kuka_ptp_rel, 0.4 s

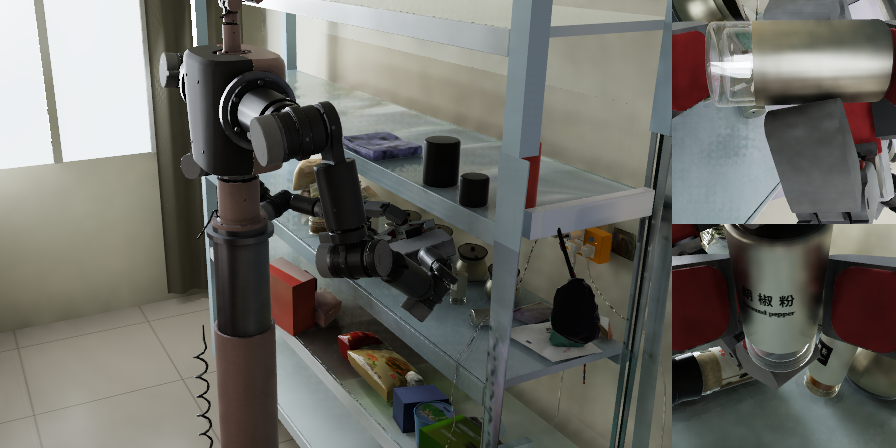R joints -83 79 -127 53 -52 53 -145, 437 -18 140, 27 96 -12, 95 -24 22, 8. L joints -84 -83 144 -68 13 -30 -76, 440 -38 137, 49 -87 -3, -37 -24 90, 67. Torso joints 233. Base. Camera -518 -1725 869, 38 86 -34, 91 -41 0

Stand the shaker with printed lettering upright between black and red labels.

R: PTP_REL {A1 0.24, A2 0.32, A3 -0.14, A4 -0.28, A5 -0.03, A6 -0.33, A7 0.12}
R: GRIP(0.0)
L: PTP_REL {A1 0.02, A2 0.00, A3 -0.07, A4 -0.04, A5 0.11, A6 0.05, A7 -0.05}
L: GRIP(14.0)
